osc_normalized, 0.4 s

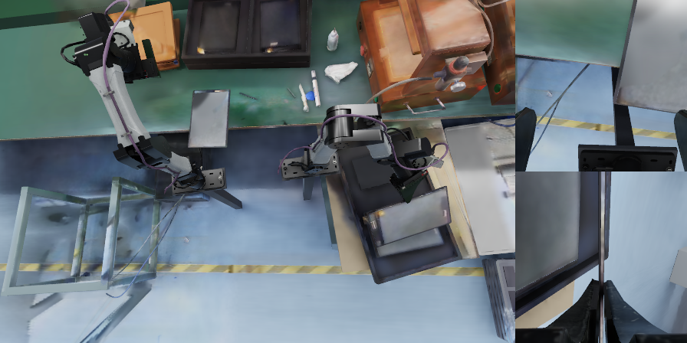R -159 -515 208, -69 -45 -57, -58 -12 80, 3. L 277 263 501, 48 2 -88, 2 -100 -1, 87. Camera -266 -146 1281, 24 11 -96, -10 -98 -14

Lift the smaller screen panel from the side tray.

[0.097, 0.042, 0.293, 0.007, 0.028, 0.112, 1.00, 0.000, 0.000, 0.000, 0.000, 0.000, 0.000, -1.00]
